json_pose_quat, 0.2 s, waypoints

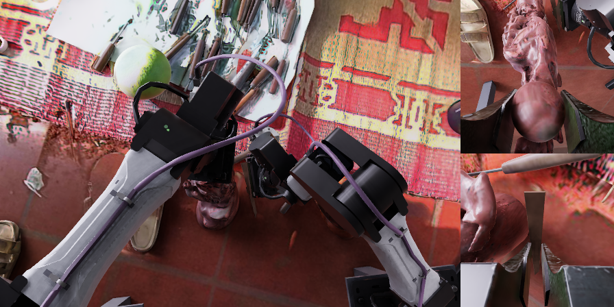R 248 -51 61, 19 40 -90, 12 -91 -39, 12. L 265 39 360, 9 -16 -98, -25 -96 13, 49. Camera 179 11 1090, 15 -2 -99, -12 -99 0
{"right": {"position": [0.248, -0.051, 0.061], "rotation": [0.203, -0.973, -0.039, -0.103], "gripper": 0.012}, "left": {"position": [0.265, 0.039, 0.360], "rotation": [0.072, 0.989, -0.120, 0.056], "gripper": 0.049}}

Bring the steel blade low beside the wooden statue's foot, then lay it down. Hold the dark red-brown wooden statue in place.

{"right": {"position": [0.248, -0.051, 0.060], "gripper": 0.000}, "left": {"position": [0.263, 0.041, 0.355], "rotation": [0.065, 0.990, -0.120, 0.047], "gripper": 0.010}}
